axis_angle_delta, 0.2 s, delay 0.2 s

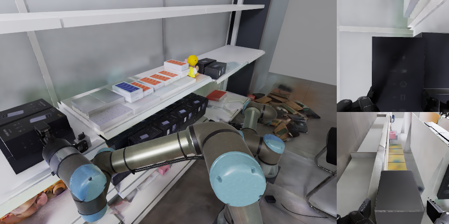R 459 -679 -258, 56 83 2, 0 -2 100, 88. L 570 682 445, 100 0 -1, -1 -1 -100, 69. Camera -66 779 830, 55 -65 -52, -76 -65 0

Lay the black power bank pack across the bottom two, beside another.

right position: 1.5 2.1 0.1; rotation: -0.22 -0.98 -0.02 0.3; gripper: 4.8
left position: 0.8 0.1 -0.4; rotation: 0.43 0.72 -0.54 0.5; gripper: 8.8
